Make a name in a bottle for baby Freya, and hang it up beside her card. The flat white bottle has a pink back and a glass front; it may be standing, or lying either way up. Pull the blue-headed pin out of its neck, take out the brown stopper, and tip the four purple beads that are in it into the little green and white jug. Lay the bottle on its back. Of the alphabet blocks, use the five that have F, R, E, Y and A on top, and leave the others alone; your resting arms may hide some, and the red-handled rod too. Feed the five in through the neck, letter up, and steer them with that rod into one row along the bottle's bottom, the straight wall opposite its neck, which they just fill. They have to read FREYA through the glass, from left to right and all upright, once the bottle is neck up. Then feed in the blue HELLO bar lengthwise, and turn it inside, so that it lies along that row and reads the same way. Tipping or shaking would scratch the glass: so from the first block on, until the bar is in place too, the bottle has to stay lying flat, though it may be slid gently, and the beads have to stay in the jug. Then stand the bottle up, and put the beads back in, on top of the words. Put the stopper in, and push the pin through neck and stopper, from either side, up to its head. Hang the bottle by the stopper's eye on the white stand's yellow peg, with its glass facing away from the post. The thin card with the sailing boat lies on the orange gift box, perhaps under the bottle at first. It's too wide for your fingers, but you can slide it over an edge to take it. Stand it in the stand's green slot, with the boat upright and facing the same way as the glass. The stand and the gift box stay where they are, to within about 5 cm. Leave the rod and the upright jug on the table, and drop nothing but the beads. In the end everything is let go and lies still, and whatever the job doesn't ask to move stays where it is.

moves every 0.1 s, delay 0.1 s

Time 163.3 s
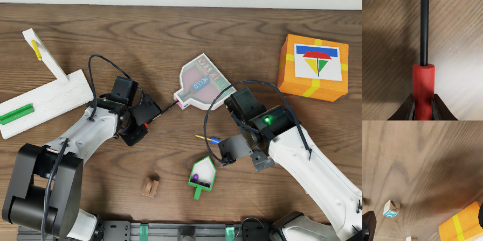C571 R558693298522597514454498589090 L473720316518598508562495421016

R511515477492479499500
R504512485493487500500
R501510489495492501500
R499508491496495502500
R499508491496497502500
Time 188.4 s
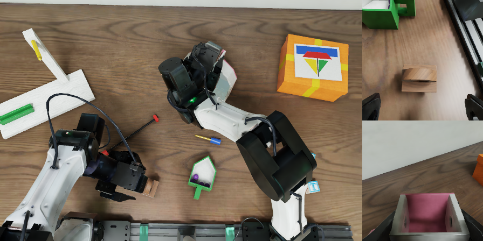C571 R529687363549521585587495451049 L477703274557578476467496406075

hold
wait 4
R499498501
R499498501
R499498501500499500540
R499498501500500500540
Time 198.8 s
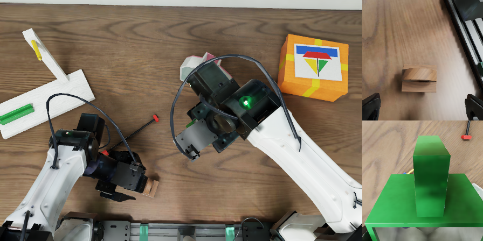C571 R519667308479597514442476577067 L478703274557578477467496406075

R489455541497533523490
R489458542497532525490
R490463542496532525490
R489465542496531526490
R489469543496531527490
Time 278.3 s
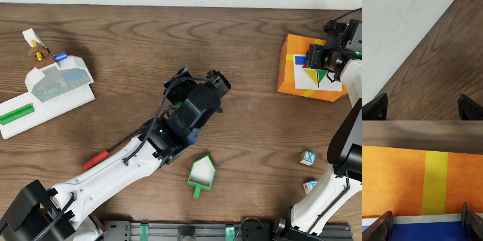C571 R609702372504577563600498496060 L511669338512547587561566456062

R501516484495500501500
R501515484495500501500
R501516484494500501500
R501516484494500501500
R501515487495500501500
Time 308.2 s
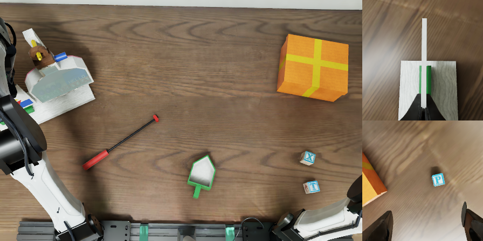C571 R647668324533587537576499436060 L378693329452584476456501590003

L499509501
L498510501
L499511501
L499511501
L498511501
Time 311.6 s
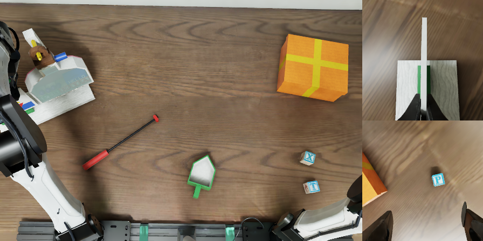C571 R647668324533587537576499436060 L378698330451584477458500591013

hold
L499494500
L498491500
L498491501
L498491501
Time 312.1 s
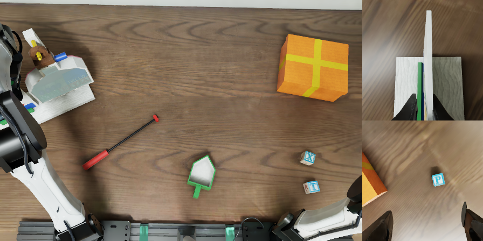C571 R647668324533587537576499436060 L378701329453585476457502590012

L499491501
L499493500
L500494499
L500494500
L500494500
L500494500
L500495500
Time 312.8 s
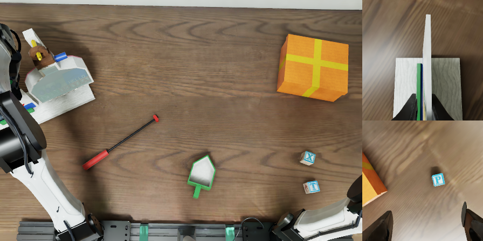C571 R647668324533587537577499436060 L378700330452585476457501590012

L500496501
L500498500
hold
hold
hold
L500501500500500500534
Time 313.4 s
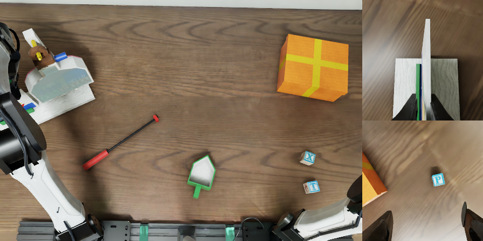C571 R647668324533587537577499436060 L378698330452585477457500590012

L500501500500500500534
L500501500500500500516
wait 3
L501498499
L502496499499499500500
L503490499
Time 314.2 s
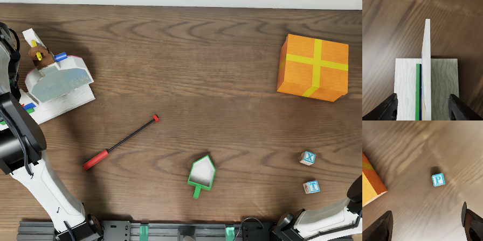C571 R647668324533587537577499436060 L378698329452585477457501590045

L504483501
L504480504
L506479506499500500500
L507476507
L507476509
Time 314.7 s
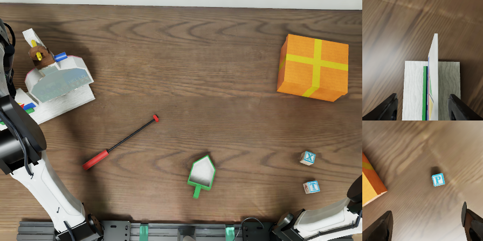C571 R647668324533587537577499436060 L379688328453585475455501589045

L510475507501503501500
L512471506502504501500
L518479494500507500500
L522481485500510500500
L528486473499512499500
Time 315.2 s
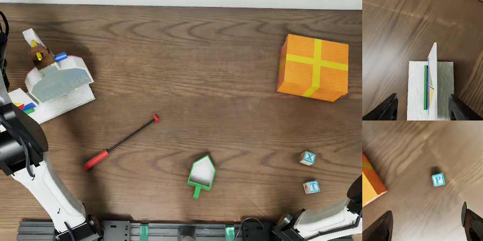C571 R647668324533587537577499436060 L383676326451585479458498591045

L531490467497513498500
L530495467495512498500
L527498470495511497500
L519501483496509498500
L513502493497507498500
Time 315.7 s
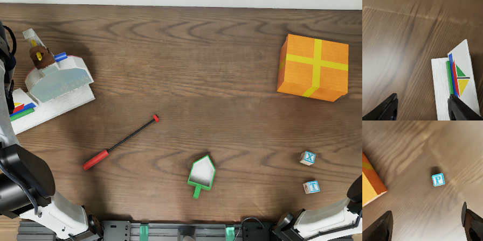C571 R647668324533587537577499436060 L392670311449585484468498595045

L509505501497506498500
L507509503497505498500
L506509503497504498500
L506509503497503498500
L506508503497503498500
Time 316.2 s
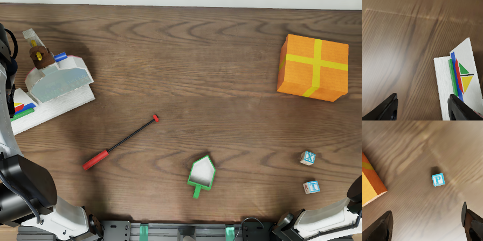C571 R647668324533587537577499436060 L393669311449585486470498595045

L506508503497503498500
L505508502497503498500
L503506501
L501505501
L500503501
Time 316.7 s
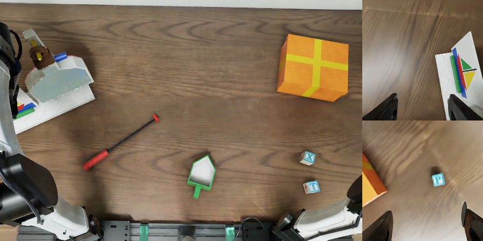C571 R647668324533587537577499436060 L394670311450585485472500596045

L500503501
L500502501
L499502501
L499502501
L499502501
L499502501
L499502501
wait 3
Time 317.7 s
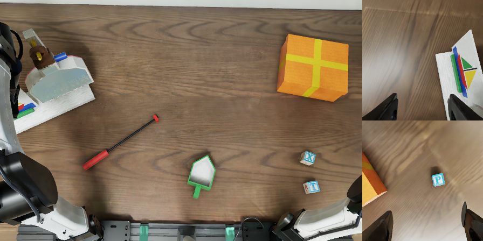C571 R647668324533587537577499436060 L394671312450585485473501596045

hold
hold
hold
hold
hold
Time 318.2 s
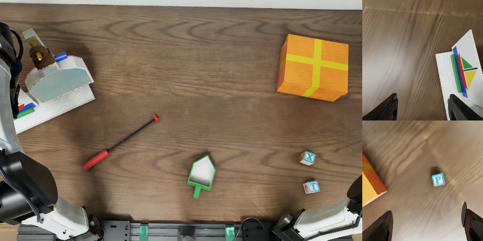C571 R647668324533587537577499436060 L394671312450585485473501596045

hold
hold
hold
hold
hold
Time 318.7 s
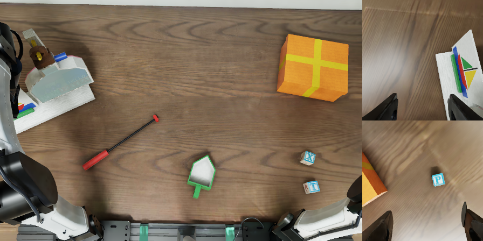C571 R647668324533587537577499436060 L394671312450585485473501596045

hold
hold
hold
hold
hold
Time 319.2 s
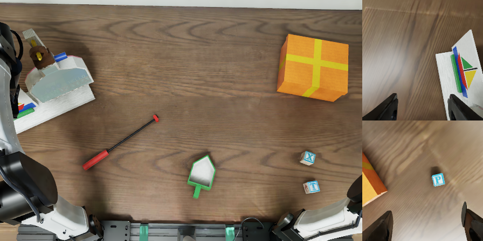C571 R647668324533587537577499436060 L394671312450585485473501596045

done
